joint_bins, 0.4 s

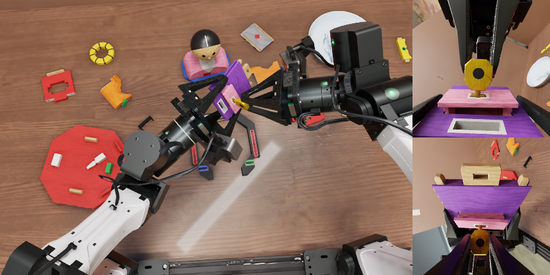R joints 14 79 72 -43 -62 53, 280 -26 307, 13 92 -37, -19 -34 -92, 21. L joints -29 75 26 60 23 64, 304 6 289, 58 -79 18, -20 -36 -91, 80. Camera 30 52 850, 33 0 -94, -6 -100 -2

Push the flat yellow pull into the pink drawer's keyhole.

128 125 131 120 134 128 0 128 128 128 127 129 128 110
